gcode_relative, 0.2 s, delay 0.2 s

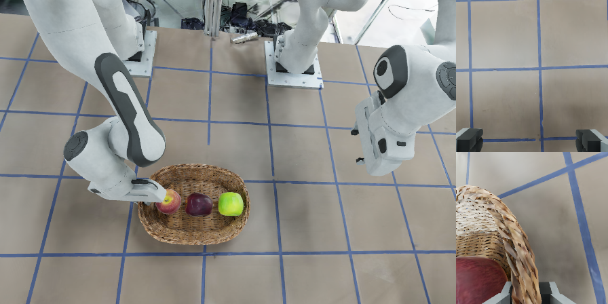R 647 -194 68, 24 37 -90, -11 -91 -41, 10. L 523 407 267, -1 0 -100, 100 -3 -1, 77. Camera 809 -25 847, -40 11 -91, 0 99 12

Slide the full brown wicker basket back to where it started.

T1 G91 G1 X-0.5 Y-29.8 Z0.2 A0.0 B-0.2 C0.0 S0.0
T2 G91 G1 X0.0 Y0.0 Z0.0 A0.0 B0.0 C0.0 S78.0
